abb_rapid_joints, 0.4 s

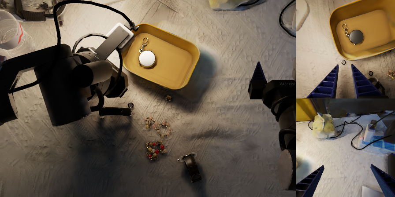R joints 2 -9 1 -120 -13 56 -95, 439 -223 91, 81 11 -58, 14 -99 0, 103. L joints -44 53 -55 -110 43 65 56, 390 130 48, 35 -22 -91, -54 -84 0, 31. Camera 184 28 1011, 16 2 -99, 14 -99 0
T_ROB_R: MoveAbsJ [2.1,-8.5,0.7,-120.3,-12.8,56.2,-94.7], vmax, fine, tool0;
T_ROB_R: g_MoveTo 103.4;
T_ROB_L: MoveAbsJ [-43.6,52.8,-55.5,-109.9,43.4,64.8,56.1], vmax, fine, tool0;
T_ROB_L: g_MoveTo 30.9;

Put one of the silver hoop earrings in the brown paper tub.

T_ROB_L: MoveAbsJ [-43.3,52.8,-55.7,-108.0,43.8,62.8,58.0], vmax, fine, tool0;
T_ROB_L: g_MoveTo 30.0;
